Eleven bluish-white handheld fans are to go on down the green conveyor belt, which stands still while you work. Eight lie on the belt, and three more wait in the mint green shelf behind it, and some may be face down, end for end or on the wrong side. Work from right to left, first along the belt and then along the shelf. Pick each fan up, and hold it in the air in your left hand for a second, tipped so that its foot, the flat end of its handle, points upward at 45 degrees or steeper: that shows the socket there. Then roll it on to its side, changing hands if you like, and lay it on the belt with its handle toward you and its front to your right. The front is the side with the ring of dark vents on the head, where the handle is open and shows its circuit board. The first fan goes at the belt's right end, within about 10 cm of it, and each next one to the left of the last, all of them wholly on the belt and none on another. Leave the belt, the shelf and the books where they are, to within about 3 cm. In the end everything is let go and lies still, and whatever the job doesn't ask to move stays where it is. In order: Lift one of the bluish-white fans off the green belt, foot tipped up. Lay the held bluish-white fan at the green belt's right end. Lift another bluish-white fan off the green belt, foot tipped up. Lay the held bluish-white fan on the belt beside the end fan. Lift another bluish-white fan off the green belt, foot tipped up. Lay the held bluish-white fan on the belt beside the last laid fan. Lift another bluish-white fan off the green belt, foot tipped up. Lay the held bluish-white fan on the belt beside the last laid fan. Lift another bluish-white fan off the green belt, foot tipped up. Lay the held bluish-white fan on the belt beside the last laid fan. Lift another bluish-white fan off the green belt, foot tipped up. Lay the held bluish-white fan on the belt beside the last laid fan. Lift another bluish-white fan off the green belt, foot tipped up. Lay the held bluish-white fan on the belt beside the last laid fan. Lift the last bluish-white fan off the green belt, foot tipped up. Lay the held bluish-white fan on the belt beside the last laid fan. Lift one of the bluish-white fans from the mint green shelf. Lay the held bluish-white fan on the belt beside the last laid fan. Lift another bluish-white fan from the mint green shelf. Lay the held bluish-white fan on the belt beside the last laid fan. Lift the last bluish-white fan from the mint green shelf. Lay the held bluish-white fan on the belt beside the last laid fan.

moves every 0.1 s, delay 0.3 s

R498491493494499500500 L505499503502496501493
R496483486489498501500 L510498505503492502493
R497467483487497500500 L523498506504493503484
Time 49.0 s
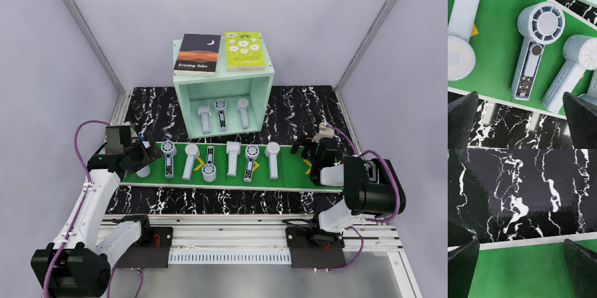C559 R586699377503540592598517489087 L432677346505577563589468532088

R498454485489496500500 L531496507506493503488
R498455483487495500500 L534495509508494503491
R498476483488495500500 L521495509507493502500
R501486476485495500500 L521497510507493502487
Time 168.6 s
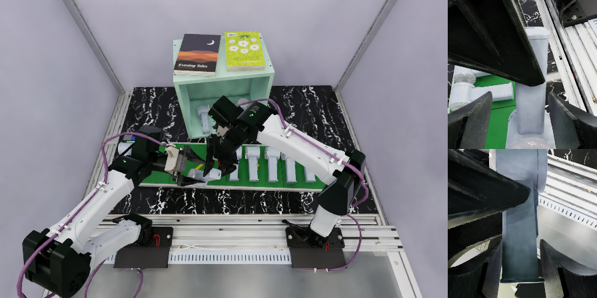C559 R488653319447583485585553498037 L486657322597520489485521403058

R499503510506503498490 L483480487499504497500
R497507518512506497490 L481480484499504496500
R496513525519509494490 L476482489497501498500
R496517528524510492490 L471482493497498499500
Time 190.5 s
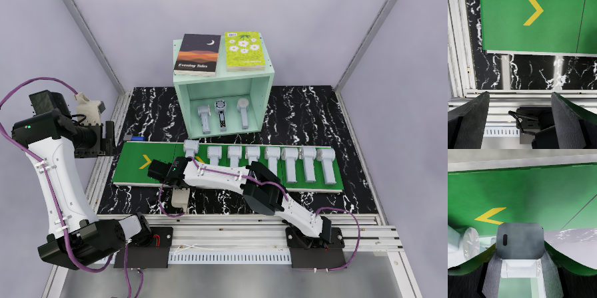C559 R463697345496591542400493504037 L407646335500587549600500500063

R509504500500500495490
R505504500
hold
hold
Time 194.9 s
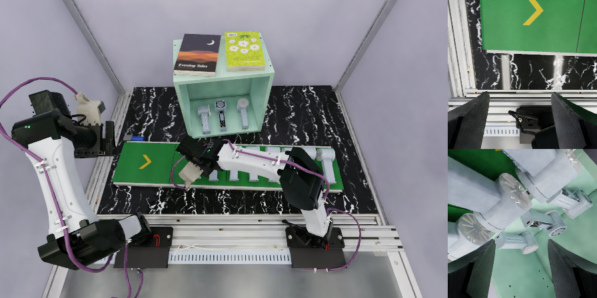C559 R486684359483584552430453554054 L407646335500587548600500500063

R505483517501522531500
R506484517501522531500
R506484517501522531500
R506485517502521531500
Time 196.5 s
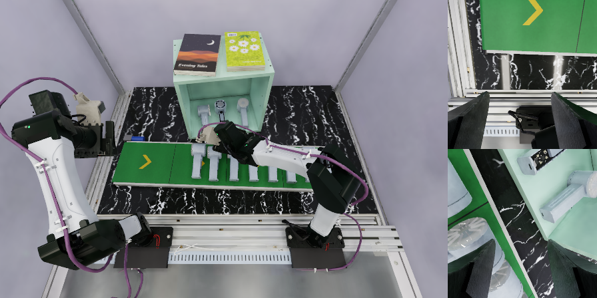C559 R507684374475564573537437568054 L407646335500587549600500500063

R509487516505523531500
R510488515505523531500
R509488515505523530500
R509489514505524530500
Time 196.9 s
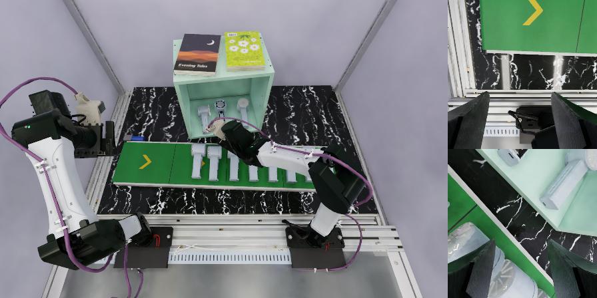C559 R513685376479559578562447557054 L407646335500587549600500500063

R509489514505524530500
R511491513505524530500
R512492512505524530500
R512492512506523530500
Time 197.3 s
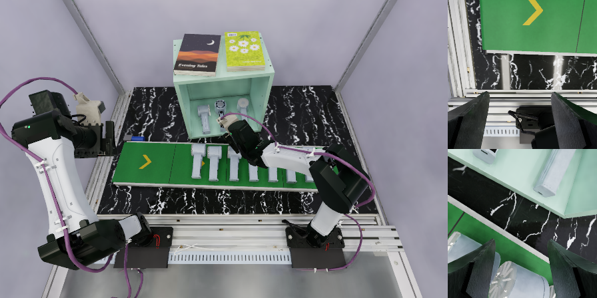C559 R518688378485555582582461541054 L407646335500587549600500500063

R509493513506522529500
R508494514506521528500
R502494520505515522500
R499497525504510517500
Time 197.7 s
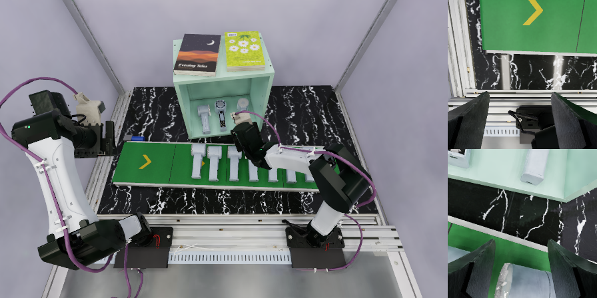C559 R523691379492553584595479522054 L407646335500587549600500500063

R496500527503506511500
R493503529502503507500
R488500530503500506500
R486495530504499506500
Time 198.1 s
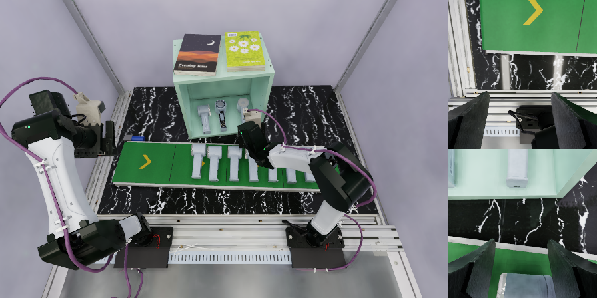C559 R527692382497551586600493507054 L407646335500587549600500500063

R487493529504499506500
R487493528504499505500
R487494526504499505500
R488495524504499504500
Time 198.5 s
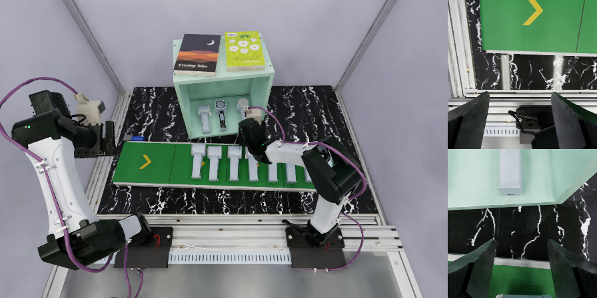C559 R527695387499552585600495505054 L407646335500587549600500500063

R489495520503498504500
R490494520504498504500
R490494521504498504500
R490494519504499504500
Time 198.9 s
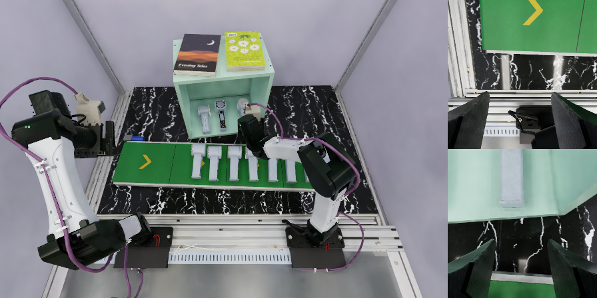C559 R527696392499552585600495504054 L407646335500587549600500500063

R489494520504499504500
R490493520504500504500
R490492519504499504500
R491493517504499504500
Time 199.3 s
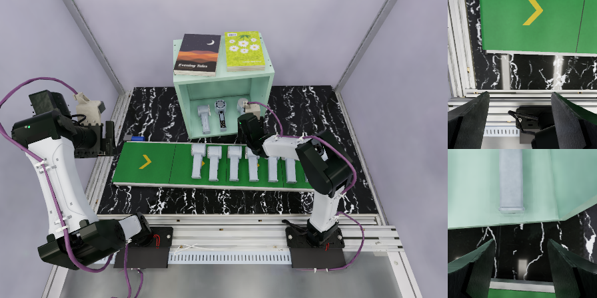C559 R527696394499553585600495504054 L407646335500587549600500500063

R492494513504499504500
R492495513503499504500
R491494512503499504500
R491494512503499504500
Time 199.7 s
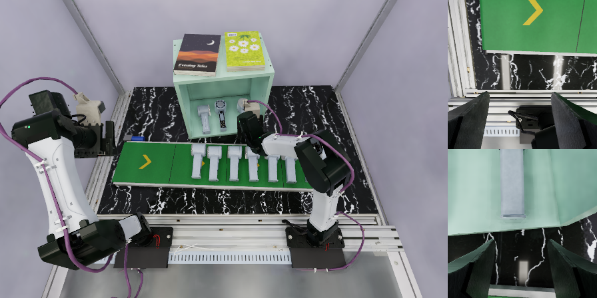C559 R526696395499552585600496503054 L407646335500587549600500500063

R492494511503499503500
R494495508503499503500
R497496505
R499498502
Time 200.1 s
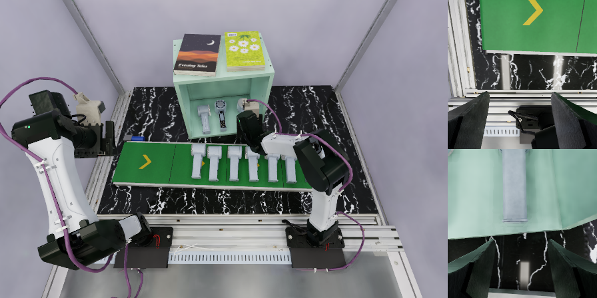C559 R525696397498551586600497504054 L407646335500587549600500500063

hold
hold
hold
hold
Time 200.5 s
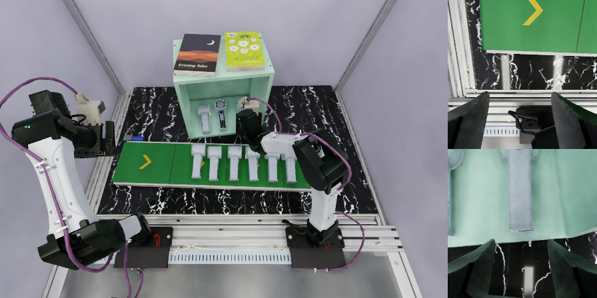C559 R524694399497549587600499504054 L407646335500587549600500500063

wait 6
R497502508501498499492
R494502517502496500492
R494511527503496500494
R495516533503498501500
R496518530
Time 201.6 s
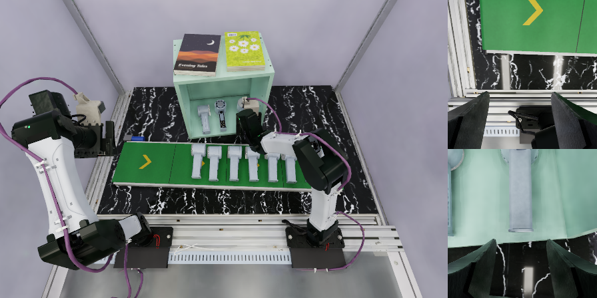C559 R524695399496549587600499505049 L407646335500587549600500500063

R496517524
R496510518502500502500
R495504515
R496502513
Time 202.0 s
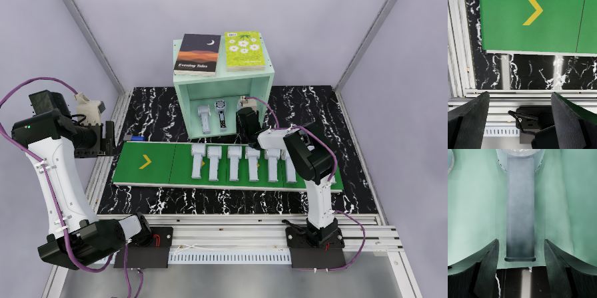C559 R524702407496549587600498506046 L407646335500587549600500500063

R498504510501500501500
R499505506499500500460
R500505502498500500460
R501506500498500500467
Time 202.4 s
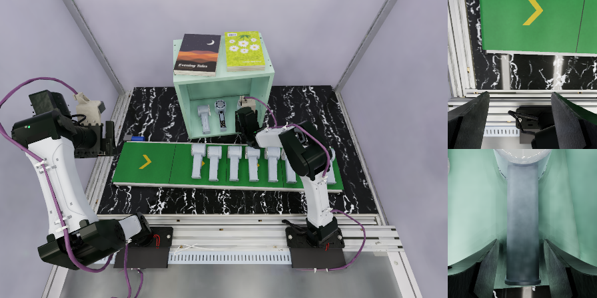C559 R523705412495548588600499506046 L407646335500587549600500500063

R500506499498500500471
R500506499498500500471
R500506499498500500471
R504501489497501499490
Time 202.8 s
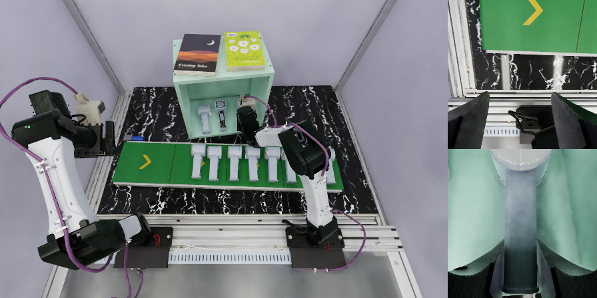C559 R523704413495547588600499506030 L407646335500587549600500500063

R507495480495503498490
R508486470495502496490
R511476459495501494490
R512466453496501493490
R507458454499498492490 L504503503500496499500
R503450458502495491490 L508505505499491498500
R503448460504494491490 L511507507499487497500
R504455470505495492490 L507508506498488498500
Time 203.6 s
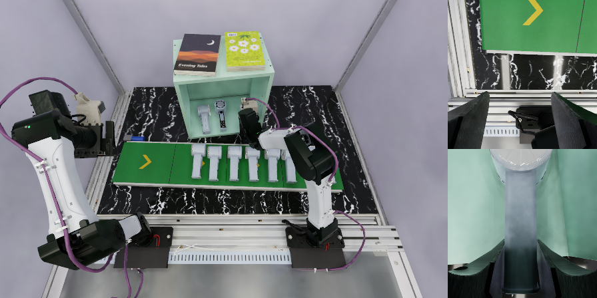C559 R526702403498553585600494506030 L407646335500587549600500500063

R504462474505494491490 L514513506496486497500
R505468475505492488490 L524518506493486495500
R506472471504490486490 L535523508491485493500
R505471470504490485490 L538524506489485492500
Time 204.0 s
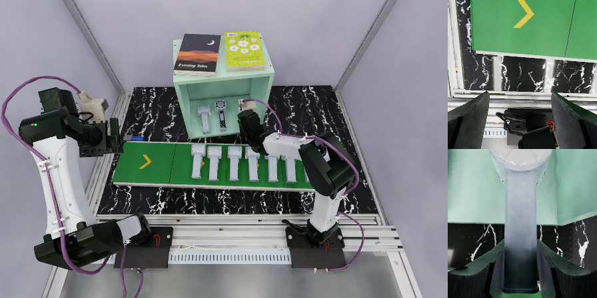C559 R525692393495554584598487514030 L411646336501588548600496506063

R504468473506490485490 L537523505488484492500
R505469475506490485490 L537522504488485492500
R506475480506493488490 L527518501490487494500
R507477479505493488490 L529517500489488494505
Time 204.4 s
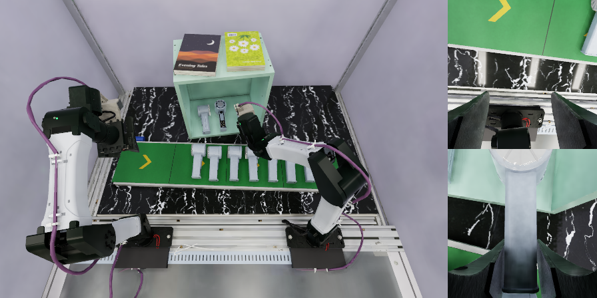C559 R526688386493555583594475524030 L423650338505591541598488513063

R508477479505493487490 L532515499488488493505
R507475475505492485490 L540515499486489491500
R506476480505494489490 L530512498488491493500
R506476480505493488490 L532508497488490493500
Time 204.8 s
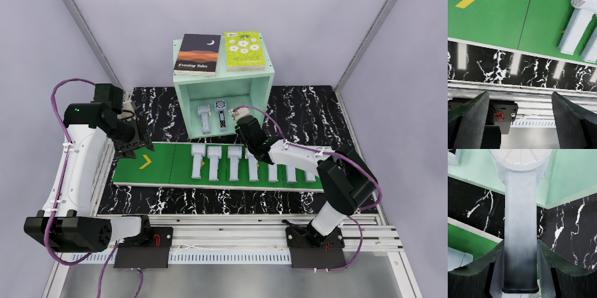C559 R526685380491555583587464533030 L434654340511594533596481523066

R508478478505493486490 L536504497487490492500
R510479475505492485490 L542502497486491491500
R508477473505491483490 L546502497484490490500
R509476474505490483490 L546502495482489490500
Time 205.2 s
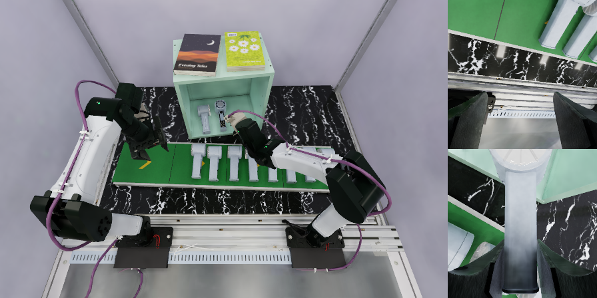C559 R526681375490556582579454541030 L445658341516596523592477531068

R509477477505492483490 L543500494483490491500
R510478475505491482490 L544498493482490491500
R511479474505491481490 L545497492481490491500
R511480476505492483490 L538496492483491492500
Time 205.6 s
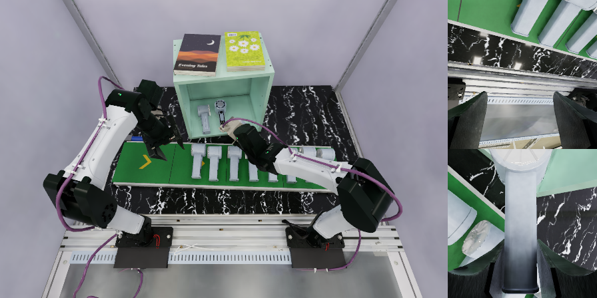C559 R526678368489557582566443549030 L459659342524596511588474540068

R512479475505491481490 L540495491482491492500
R513478474505491478490 L541494491481491492500
R513482479505493482490 L532494491485493494500
R512480478505492481490 L532494491484493494500
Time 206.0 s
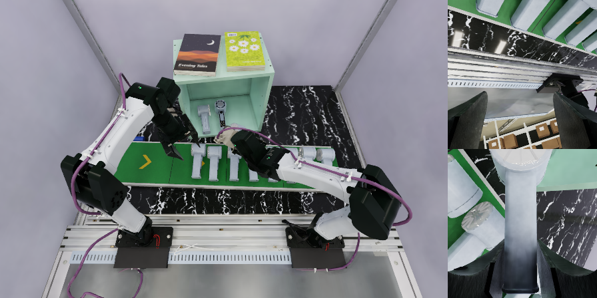C559 R526674362488558581550433555030 L472659343532595500582472550068

R513477478505492480490 L532493490483492494500
R512474474505490477490 L535491491482492494500
R510471473505489475490 L537492490482493493500
R510467475506489475490 L534492489482493494500
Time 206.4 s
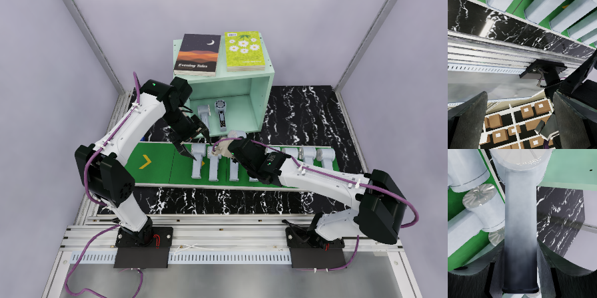C559 R526672356490560580530426559030 L482658343540591490577473558068

R510464478507489475490 L531491489483493494500
R511464478507489475490 L529490490484494495500
R512464479507489474490 L527490490484495495500
R512465480506490475490 L525491490485495496500
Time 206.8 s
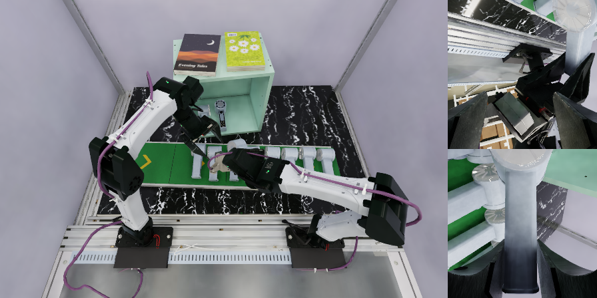C559 R526669348492562578503422563030 L493656343547586481571475565068

R512466481506490475490 L522492490485495497500
R512469483506491476490 L520492489486496497500
R512472484506491475490 L519492490487496497500
R511475486505492476490 L517493490488497498500
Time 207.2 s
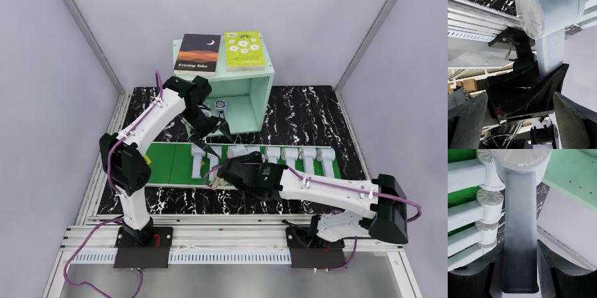C559 R525664341495563577477424561030 L501654342553581475567478571068

R510477488505492476490 L516494490488497498500
R510478489505493477490 L515494492490497498500
R511479490505493478490 L514495493490497498500
R510479491505493479490 L512497494493498499500
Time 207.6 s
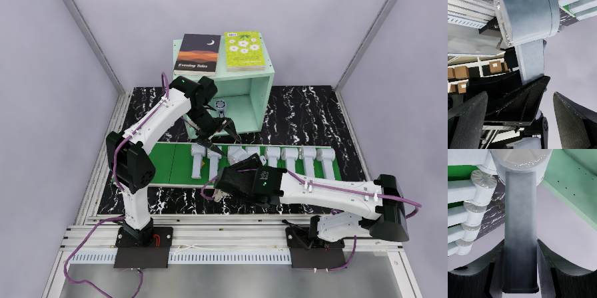C559 R525659336498564577456430557030 L507653342556577471564482574068

R510479493505493481490 L511499494495499499500
R509480494505494482490 L509501494496499500500
R507481496506495486490 L507503492496500500500
R504482496506496489490 L505504490496501501500
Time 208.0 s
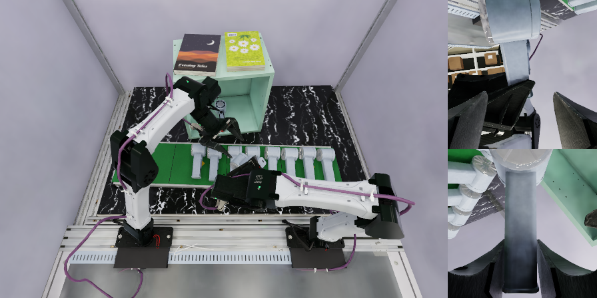C559 R525656332503565576441440554030 L510652341558575468562485577068

R503483497507497492490 L504505489496501501500
R504484499507498494490 L502505489496501501500
R505485501507499495490 L501505491496501501500
R507485502507500496490 L500504492496501501500
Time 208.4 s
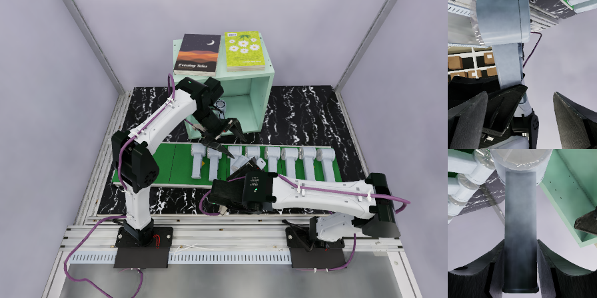C559 R524655330505566575433446552030 L512652341558574468562485577068

R507485502507500496490 L500503492496500501500
R507485502507500496490 L500503492496500501500
R507485502507500496490 L500503492496500501500
R506486502507500497490 L500500494
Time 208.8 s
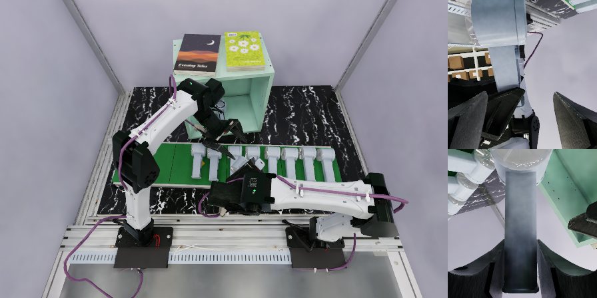C559 R524655330505566575432447551030 L512652340558574467562485577068

R504490502505500498490 L500498496
R503493501504500499490 L499498498
R502496501 L499498499
R501498500 L499497500
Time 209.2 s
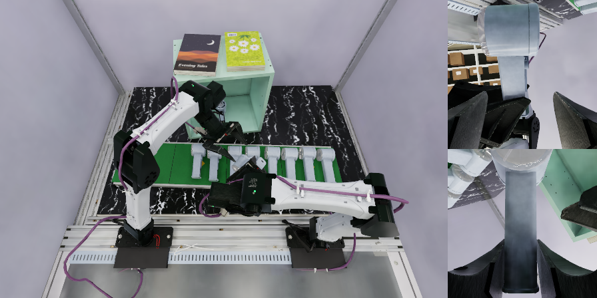C559 R525652330507563577430448549030 L513654339557574465563488577068

L499496500
L499496500
L499497500
L499497500
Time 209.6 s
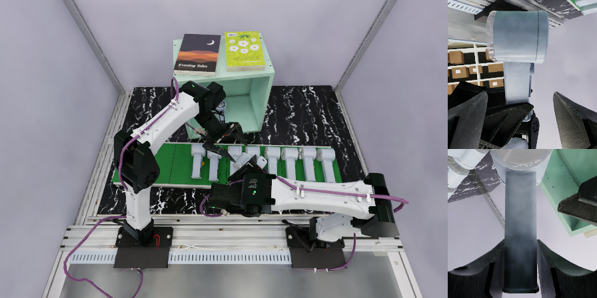C559 R525651330508561579429447547030 L512654338557574464563489577068

L499497500
L499497500
hold
hold
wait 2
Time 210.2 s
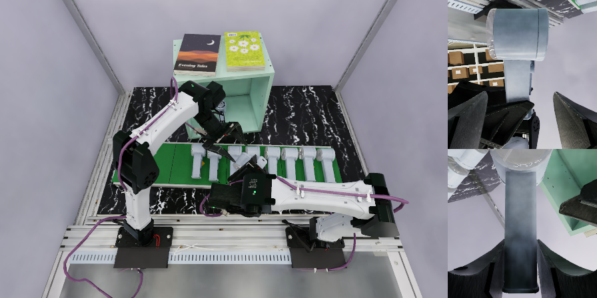C559 R525651330507561579430447547030 L512653338558574465563488577068

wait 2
L508501499501499499500
L516501497502498498500
L523505490
L527507483501500498500
L525510483
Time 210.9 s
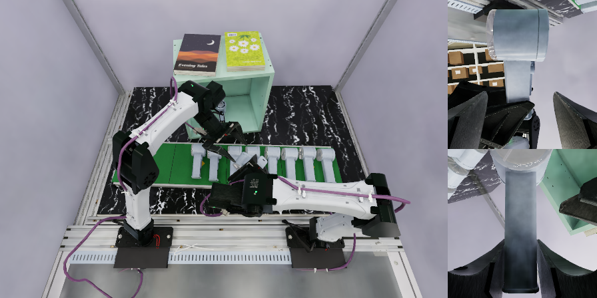C559 R525651330507560579430446547030 L513653338558574465562488577068

L521511487
L516511492501499500500
L513510494
L510508495501500500500
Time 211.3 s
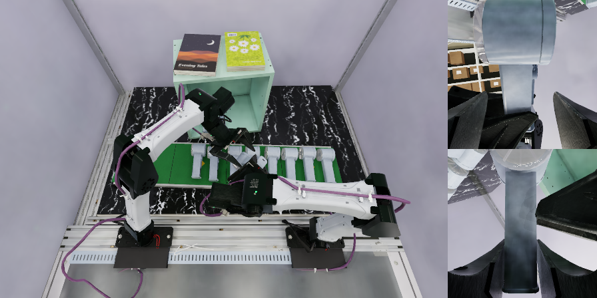C559 R525651330507560579430446547030 L519655332559573465563486576068

L507508495
L504506496500501501460
L501505496500501501460
L500504497500501501460
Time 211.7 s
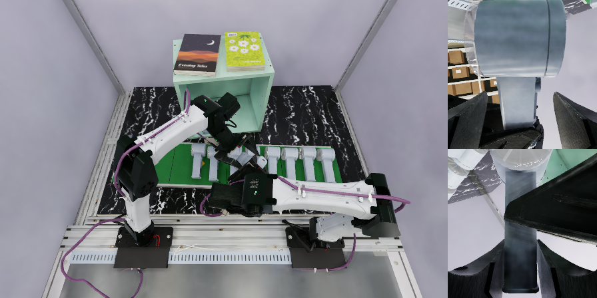C559 R525651330507560579430446547030 L523657330559572464563486576068

L500503497500501501463
L500503497500501501463
L500504497500501501463
R500500500499500500529 L500504497
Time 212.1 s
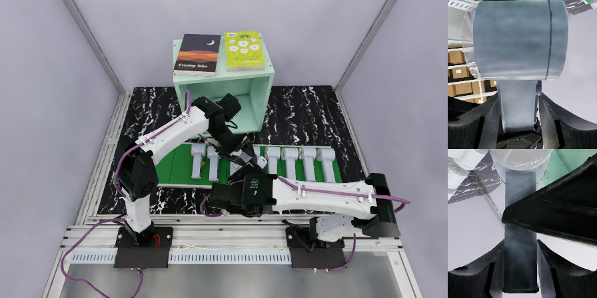C559 R525651330507561579430446547030 L523658329559572464563487576038

R500500500499500500529 L500503497
R500500500499500500528 L500503497
L501502498
hold
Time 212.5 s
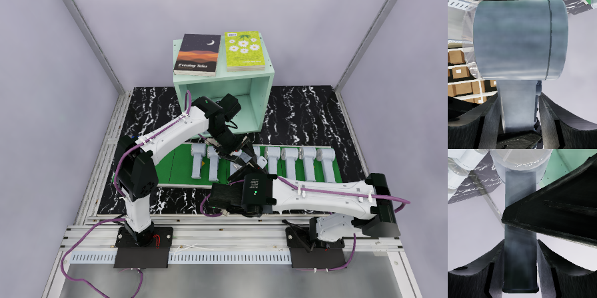C559 R525651330507561579430446547042 L523658329559573464563487576038

hold
L499501501
R498502491499502500500 L499501502
R495503482500505501500
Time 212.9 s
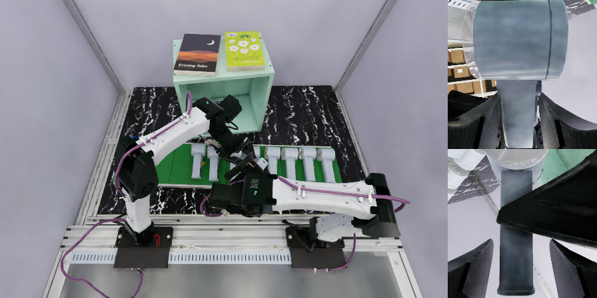C559 R525651330507561579430446547058 L523658328558573463564487576038

R484504472500507505500
R474506468500509509500
R479505481500512515500
R487503495499514520500
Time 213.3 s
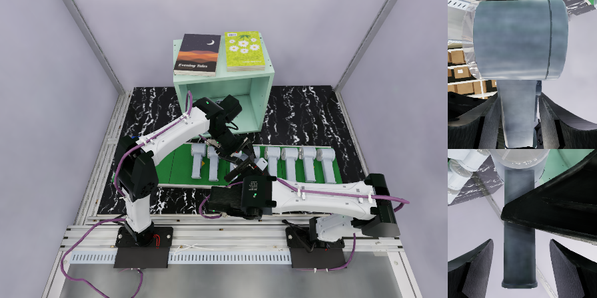C559 R524651327506561579432445548058 L523659328558573463564487576038

R498500508499516523500
R499498513499517524500
R499498516499518527500
R497497516499517529500
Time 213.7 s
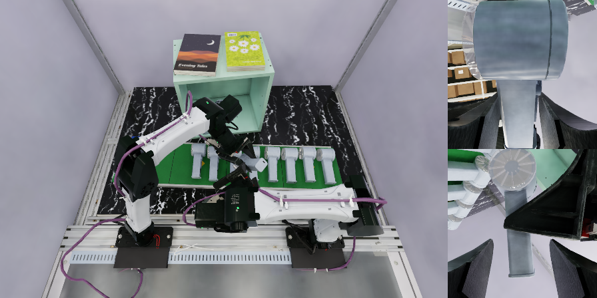C559 R517652321504562578443437553058 L523659328558573464564487576038

R495497518499517530500 L487504501505503503490
R494499519498517530500 L473508501509507505490
R493502518498516527500 L460511503512509507490
R492503517499514523500 L450512504514510507490
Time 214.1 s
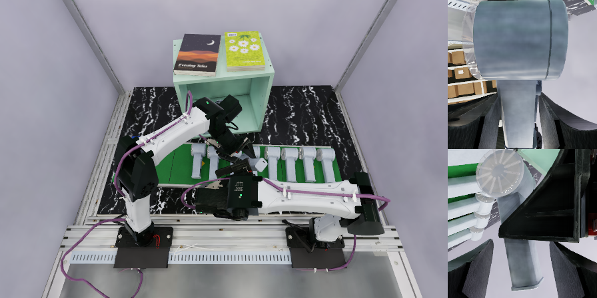C559 R519653326504564577467428561058 L523659328558573464564487575038

R493503516500513521500 L445512502514510508490
R493502512500510516500 L458507499511509506490
R494503513500510516500 L459507500512510507490
R495504514500510516500 L458510502512510508490
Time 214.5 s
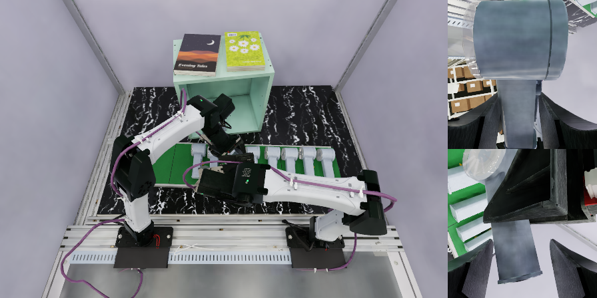C559 R518654331500566575493425566058 L514662331552579468569482570038

R495505517500511517500 L451514504513511509490
R499502517502511513500 L456514501511510509490
R501502520502512514500 L453516503512511511490
R498504520502513516500 L455515506514511510490
